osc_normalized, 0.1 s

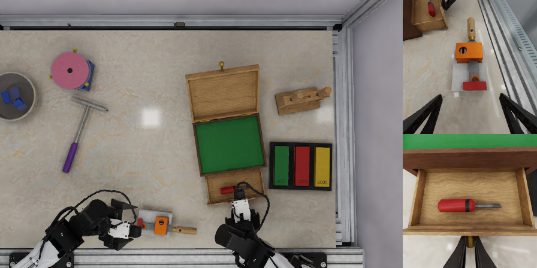R 186 -219 24, 57 10 -81, 16 -99 -1, 13. L 136 110 59, -9 -69 -72, -99 12 0, 95. Camera 355 -94 1230, 5 -1 -100, 0 -100 1

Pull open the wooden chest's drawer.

[-0.002, 0.001, 0.000, 0.000, 0.000, 0.000, 1.00, 0.000, 0.000, 0.000, 0.000, 0.000, 0.000, -0.99]
